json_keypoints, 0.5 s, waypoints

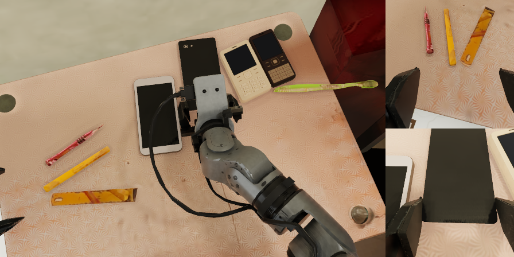R 391 -99 10, 78 -6 -62, -7 -100 1, 71. L 280 240 71, 22 -78 -59, -96 -28 2, 79. Camera 98 -10 735, 32 -7 -94, -22 -98 0
{"right": {"points": [297.0, -91.8, 84.1, 394.2, -53.6, 9.6, 388.0, -144.0, 10.2]}, "left": {"points": [254.2, 333.7, 142.0, 232.8, 226.4, 72.2, 327.5, 253.9, 70.6]}}

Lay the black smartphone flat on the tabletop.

{"right": {"points": [270.4, -93.3, 113.2, 368.6, -74.0, 42.5, 366.2, -123.8, 43.1]}, "left": {"points": [254.2, 333.7, 142.0, 232.2, 226.3, 72.1, 328.0, 254.2, 70.5]}}
